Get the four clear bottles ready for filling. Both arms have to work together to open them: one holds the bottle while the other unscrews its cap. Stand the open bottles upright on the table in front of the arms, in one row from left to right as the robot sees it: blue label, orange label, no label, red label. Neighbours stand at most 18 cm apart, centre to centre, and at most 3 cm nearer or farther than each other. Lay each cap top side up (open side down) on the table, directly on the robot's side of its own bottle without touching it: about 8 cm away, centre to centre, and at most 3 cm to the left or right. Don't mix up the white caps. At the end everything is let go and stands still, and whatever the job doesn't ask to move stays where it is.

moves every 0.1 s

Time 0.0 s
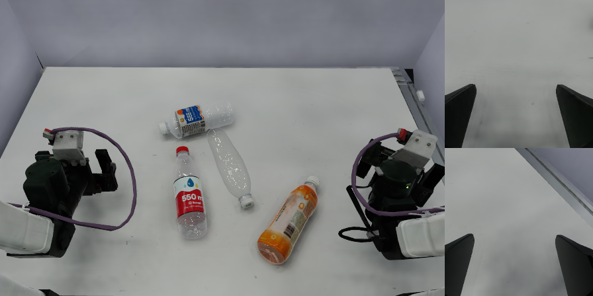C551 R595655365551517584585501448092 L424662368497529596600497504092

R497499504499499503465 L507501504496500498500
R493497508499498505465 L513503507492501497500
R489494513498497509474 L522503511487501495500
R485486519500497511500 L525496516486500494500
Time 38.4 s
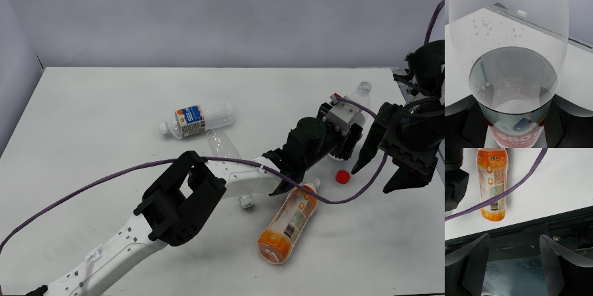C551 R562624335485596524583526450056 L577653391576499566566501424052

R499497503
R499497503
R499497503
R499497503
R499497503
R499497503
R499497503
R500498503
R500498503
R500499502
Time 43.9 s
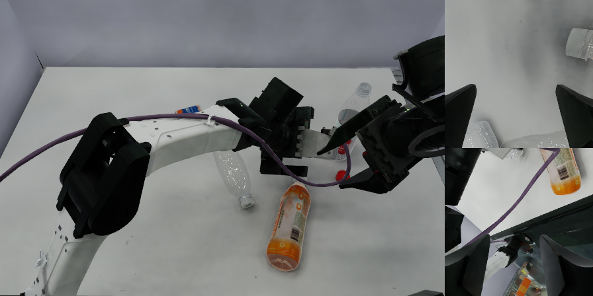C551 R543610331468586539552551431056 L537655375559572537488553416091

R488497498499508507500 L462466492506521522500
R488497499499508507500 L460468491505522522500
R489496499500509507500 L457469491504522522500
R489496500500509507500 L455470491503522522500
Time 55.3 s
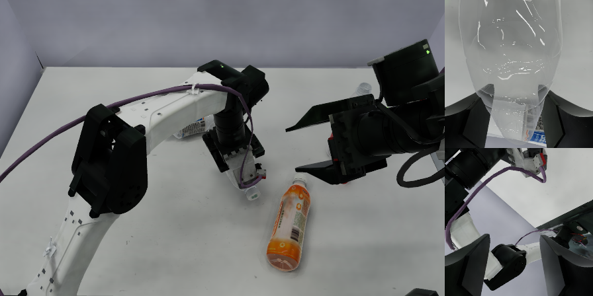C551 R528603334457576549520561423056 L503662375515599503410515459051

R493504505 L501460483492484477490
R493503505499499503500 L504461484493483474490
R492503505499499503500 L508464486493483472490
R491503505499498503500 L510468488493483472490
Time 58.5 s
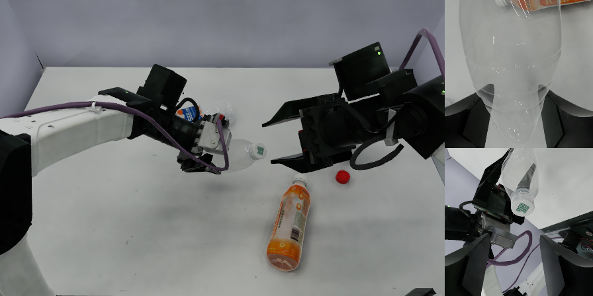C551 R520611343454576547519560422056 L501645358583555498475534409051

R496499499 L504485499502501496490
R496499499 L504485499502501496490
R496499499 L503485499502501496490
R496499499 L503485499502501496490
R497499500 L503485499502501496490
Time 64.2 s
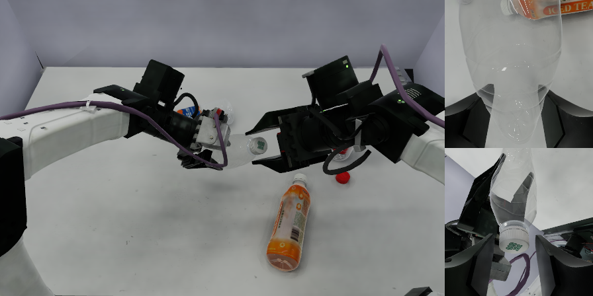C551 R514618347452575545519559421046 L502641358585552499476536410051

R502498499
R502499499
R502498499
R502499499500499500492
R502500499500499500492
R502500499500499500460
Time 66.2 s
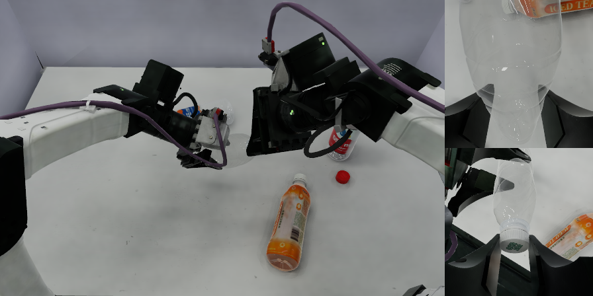C551 R512618345450573546584530545029 L501641358585552499477537410051

R507496498536445465490 L498505501
R508493497527456472490 L499503500
R511488494520467478490 L499502500
R512484492516474483490 L499502500
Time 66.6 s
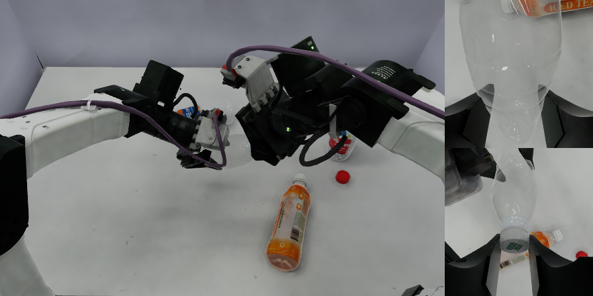C551 R513618344449574544560494580029 L501642359585552499476537410051

R512483491512480487490 L499502500
R513483490508487491490 L499503500
R512482491505492495490 L499502500
R509480492504495498490 L499502500
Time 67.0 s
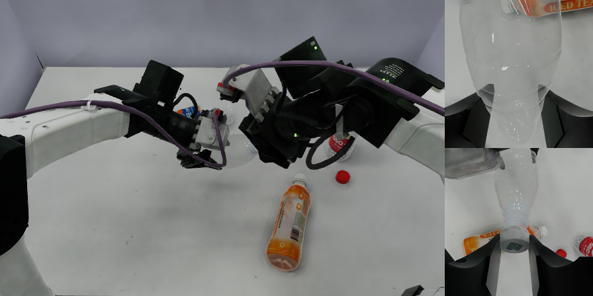C551 R516617342451576542548484586029 L501642359585552499476537410051

R507480493504497500490 L499502500
R506480494503498501490 L499502500
R506480494503498501490 L499502500
R504482495503499501490 L499503500
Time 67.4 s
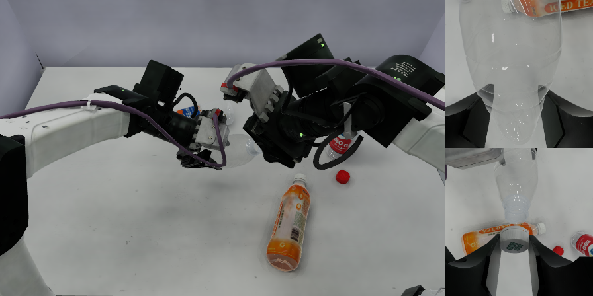C551 R517615341451576542547483587029 L501642359585552499476537410051

R503484496503499501490 L499502500
R503486497 L499502500
R502486497 L499503499
R501486498 L499503499
R501486498 L499503499
R501486498502499502490 L499503499
R501486498502499502490 L499503499
R501486498502499502490 L499503499
R501485498502499502490 L499503499
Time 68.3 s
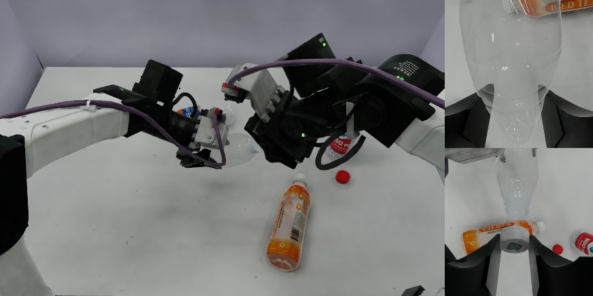C551 R518615340451577542547483586029 L501641359585552499477537410051

R501485498502499502490 L500503498
R500487498502499502490 L500503498
R501492498 L500503498
R501493498 L500503498
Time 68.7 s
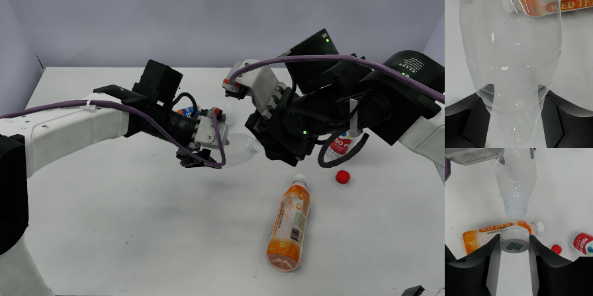C551 R518613341451576543547482586029 L501641359586552499477537410051

R501493498 L500503498
R501493498 L500503498
R501493498 L499503498
R501493498 L499503498
R500494499 L499503498
R500496500 L499503498
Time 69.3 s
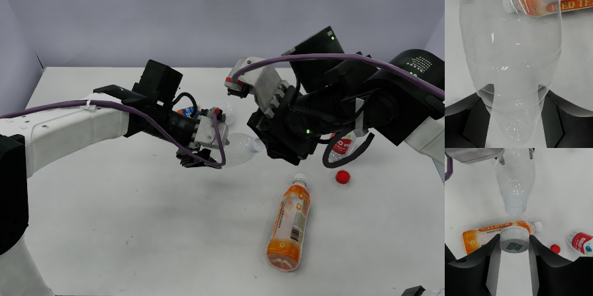C551 R518611340450575543547482586029 L501641359586552499477537410051

L499503498
L500503498
L500503498
L500502498
L500502499
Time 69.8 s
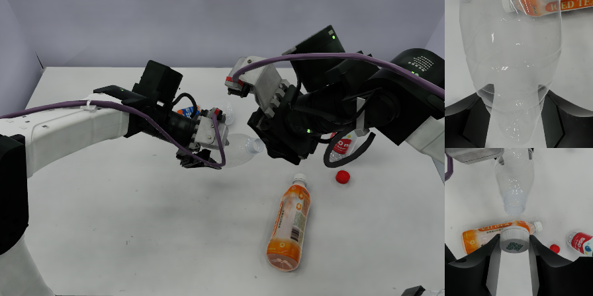C551 R518611340450575543547481586029 L501642359585552499477537410051

L500502499
L500502499
L500501499
R506507508497502497490 L494503496499500499490
R513512516494505494490 L488504494498499497490
R518521524489507491490 L484504491498499496490
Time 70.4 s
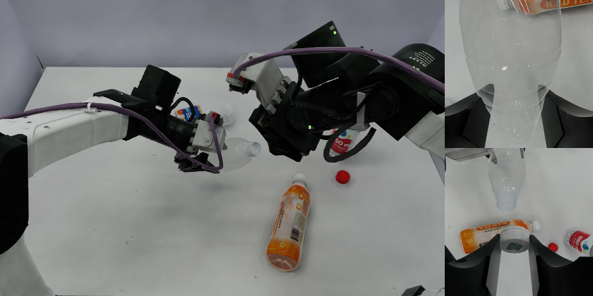C551 R520611342452576544549481585029 L499645358585552498477533409051

R521531530485509489490 L484497491499498494490
R516530521486506491490 L490487494502499493490
R513533518486505491490 L495479494503500492490
R512533517486505492490 L497478494503499492490
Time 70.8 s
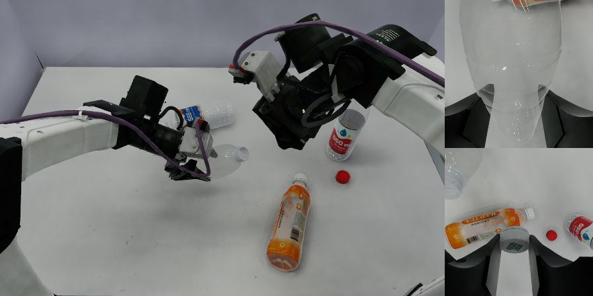C551 R524618350463585539554486583029 L495648356587549498480531407051

R512532521486505492490 L497481492501499493490
R511539523484506491490 L497484491500498493490
R510544521484506491490 L498483493499498493490
R509544519484505491490 L499483493499497493490
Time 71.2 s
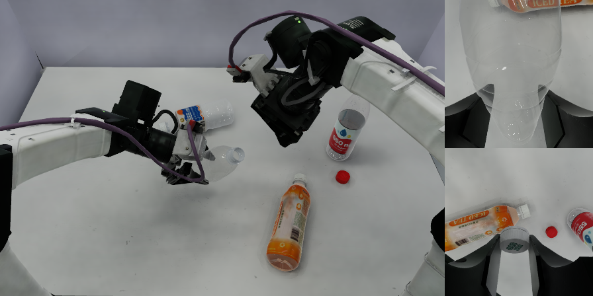C551 R527629360474592529559491581029 L494646353589545498483530406051

R509546516484505491490 L500482495499497493490
R509547515484505490490 L501482496498497493490
R509548513484505489490 L501482498498497493490
R509536507488504492490 L501484499499498495490
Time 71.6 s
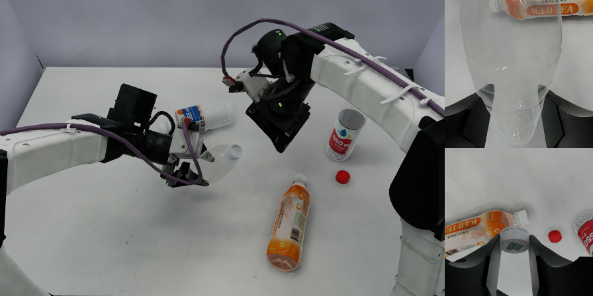C551 R528642366482597517561497579029 L494645352591540498487526404051

R510537505489505491490 L501485500499498495490
R511538503489505491490 L501484501499498494490
R510544505488505490490 L502485501498497494490
R510553504486506489490 L501485502497496493490
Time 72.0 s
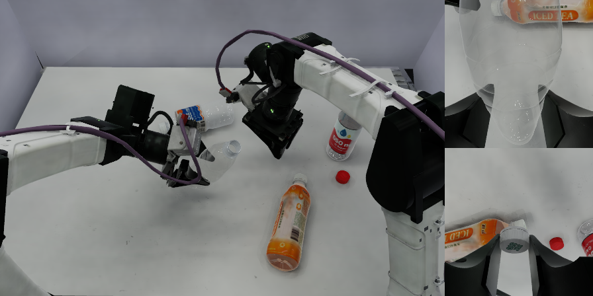C551 R528653369488599509562500578029 L494645352593537499490523403051

R511553501487506489490 L502484503496496493490
R511546499489506490490 L502484504497497493490
R509530498492505493490 L501484504499498495490
R508524499496504495490 L501485504498498495490
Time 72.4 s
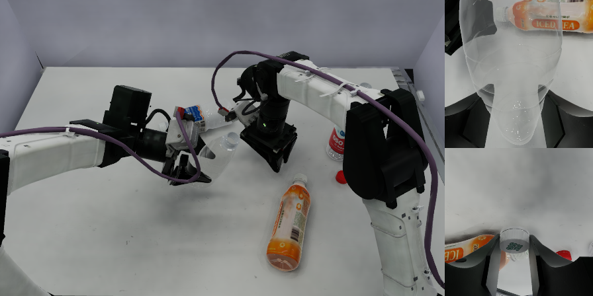C551 R529666369496600500564503577029 L495643353595533500493519402051

R507522499497504497490 L501487504497497495490
R507524498498504497490 L501487504497497495490
R508525495497503497490 L500490504497497496490
R510527492495503496490 L500489503497497496490
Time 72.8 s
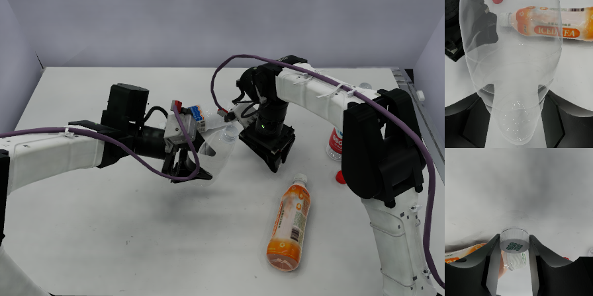C551 R528668371495600502564502577029 L495641354596529501496516401051

R510526492495503496490 L500490504497497496490
R510525493495503496490 L500490503497497495490
R510524491495503496490 L500491503498498496490
R510523491495503496490 L499490504497498496490
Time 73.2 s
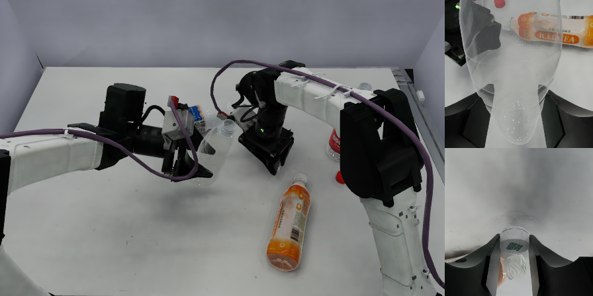C551 R528671371495600502564502577029 L495640354597526502498512401051

R511523491495503496490 L499488505496497495490
R511521491495503496490 L499489506496497495490
R511520491495503496490 L499489506496497495490
R511519490495503496490 L500492504497498496490
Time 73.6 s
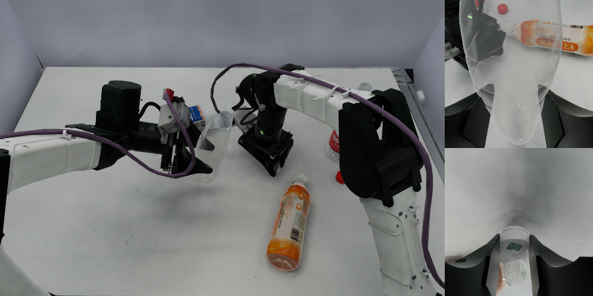C551 R528673371495600503564501577029 L495637355598522503501509400051

R511517490494503495490 L500495503498498498490
R511516490494503495490 L500498502
R511515490494503495490 L500499502
R511513490495503496490 L500499502
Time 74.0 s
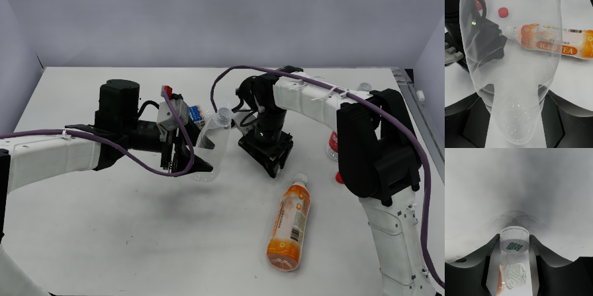C551 R528674371495600502564501577029 L495637355598520503501507400051

R510512490495503496490 L500500502
R510512490495503496490 L500500502
R510512490495503496490 L499500502
R510512490495503496490
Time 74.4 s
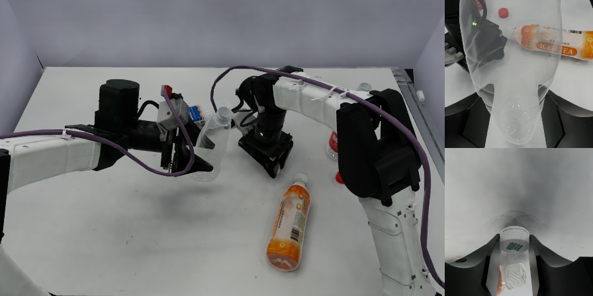C551 R528674371495600502564501576029 L495637355598520503501507400051

R510512490495503496490
R510511491495503496490
R508509492496502497490
R506505495497501498490
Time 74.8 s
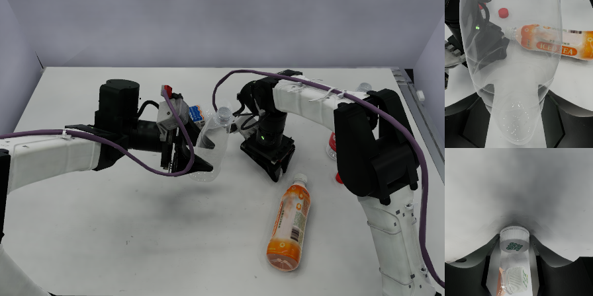C551 R530677369498600499566502575029 L495637356598520503501507400051

R504501496
R502500497
R502500497
R502500497
R502500497
R502500497
R502500497
R502500497
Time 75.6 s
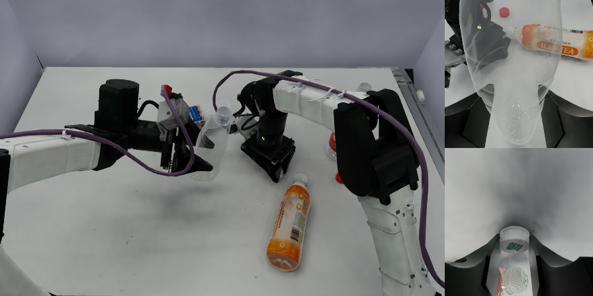C551 R530677369498600499566502575029 L495637356598520503502507400051

R501500498
R501500498
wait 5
R501500499500500500528 L497499507499499498490
R501499499500500500528 L493500514498498497490
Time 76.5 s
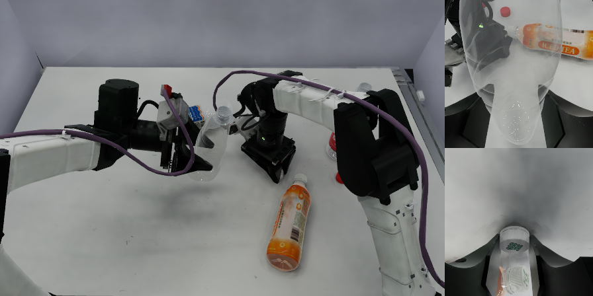C551 R531677369498600498566502575041 L494637357598520505503507400051

R501492500500500500526 L491499523497497496490
R500485501 L491499527496498495490
R500470501 L494495530497499493490
R498455504 L497488534499500492490
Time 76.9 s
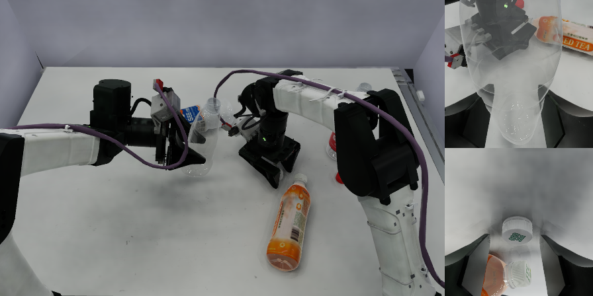C551 R531675367500600496566503575056 L490641365598519510511500401051

R504446503504505503535 L502485533501501492490
R512443497504511504535 L506485531502501493490
R520443490503515505526 L509487528502502493490
R521440485504518506500 L515489528501502494490
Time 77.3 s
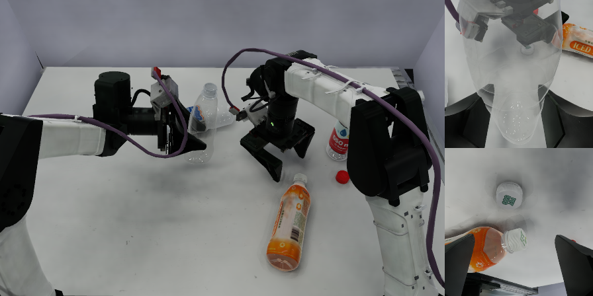C551 R536663368499600497573503568091 L490641374598515513513497401051

R519442480505519506500 L520490530501502494490
R515449475504518506500 L523491529502502494490
R510456468503519506500 L532492527502502494490
R508461465503520506500 L540492526502501494490
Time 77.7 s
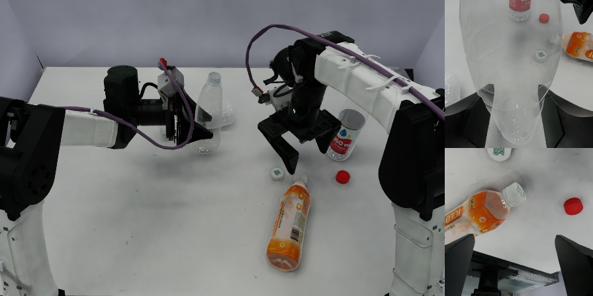C551 R542650361497600501584502554091 L494642382599511513514495401051

R506466466503519506500 L544491524503501495490
R502470467504519506500 L548490522503501495490
R499475469504518506500 L548490520503500494490
R497480468504519505500 L550491520503500494490
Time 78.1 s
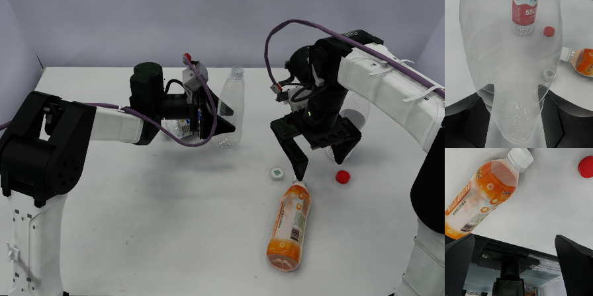C551 R545643351496600503592502538091 L507643388599507511511495401051

R494484477504514505500 L539492514503499495490
R491487479504514504500 L540493511503499495490
R489490480504514504500 L542493508503499494490
R487493476504515503500 L550493509504500493490
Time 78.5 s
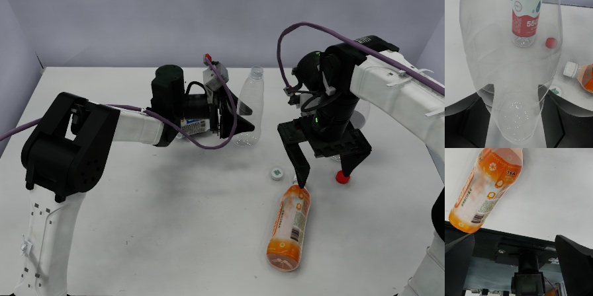C551 R546642344496600503597503524091 L518644390599504510510494401051

R485494478505515503500 L552498506504500493490
R483495483506516503500 L554501499504500494490
R483498488506516503500 L551500497504500494490
R482504489505519502500 L536504500505499494490
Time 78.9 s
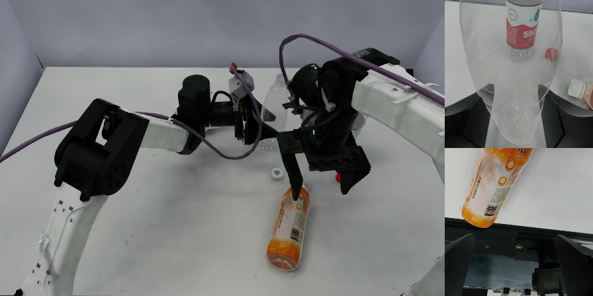C551 R543642337497600503600503510091 L532649388600501508508494400051

R480509489505522501500 L521510505505498495490
R479512491505524501500 L510512506504498496490
R480512494505524501500 L505509508504498497490
R484507499506519502500 L505501507504498497490
